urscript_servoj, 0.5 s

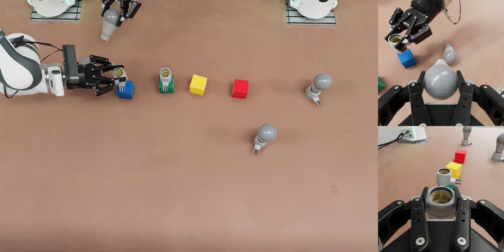R joints -19 23 32 -137 75 114 -155, 379 -195 135, -23 93 -28, 97 24 0, 42. L joints -70 32 -11 -100 84 145 -111, 204 -230 183, 61 -48 -64, -59 -80 3, 59. Camera 859 22 1042, -31 0 -95, 0 100 1
servoj([-0.3317, 0.4063, 0.5554, -2.3936, 1.3126, 1.9983, -2.7041]) # right
rq_move(133) # right
servoj([-1.2250, 0.5578, -0.1924, -1.7437, 1.4631, 2.5249, -1.9440]) # left
rq_move(85) # left

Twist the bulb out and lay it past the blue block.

servoj([-0.3195, 0.5230, 0.5406, -2.3621, 1.2978, 2.0643, -2.7662]) # right
rq_move(251) # right
servoj([-1.4223, 1.0533, -0.0750, -1.2087, 1.9301, 2.4320, -2.2474]) # left
rq_move(200) # left
